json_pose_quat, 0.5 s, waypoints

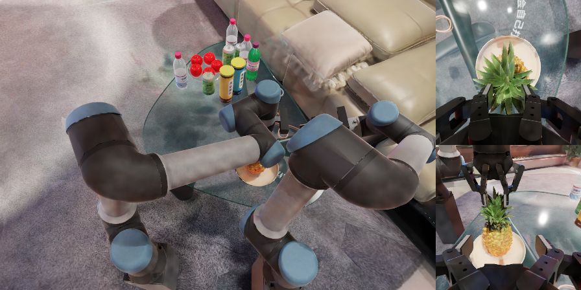R 449 -304 237, 0 91 -41, 100 0 0, 85. L 422 -147 215, 1 -7 -100, -100 0 -1, 39. Camera -144 -14 1081, 53 3 -85, 7 -100 1
{"right": {"position": [0.449, -0.304, 0.237], "rotation": [0.385, -0.592, -0.595, -0.384], "gripper": 0.085}, "left": {"position": [0.422, -0.147, 0.215], "rotation": [0.019, 0.708, -0.705, 0.029], "gripper": 0.039}}

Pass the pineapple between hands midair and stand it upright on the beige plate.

{"left": {"position": [0.422, -0.149, 0.206], "rotation": [0.018, 0.708, -0.705, 0.028], "gripper": 0.000}}
